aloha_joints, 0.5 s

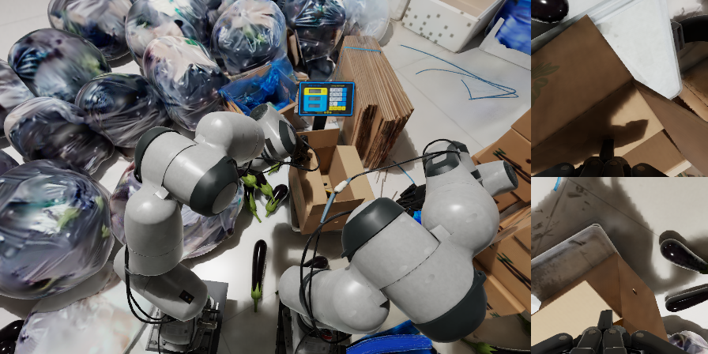R joints -12 -9 -35 -138 20 115 54, 341 -448 371, 13 43 -89, -93 36 4, 1. L joints -25 18 -6 -122 -56 155 -51, 543 -161 307, 16 -53 -83, 91 -26 34, 0. Camera -135 -48 1277, 51 4 -86, 11 -99 2
[-0.439, 0.313, -0.106, -2.127, -0.984, 2.707, -0.894, 0.00, -0.212, -0.164, -0.609, -2.405, 0.347, 2.004, 0.946, 0.01]

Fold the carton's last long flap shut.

[-0.439, 0.313, -0.106, -2.127, -0.984, 2.707, -0.894, 0.00, -0.265, 0.254, -0.661, -2.200, 0.691, 1.841, 0.877, 0.01]
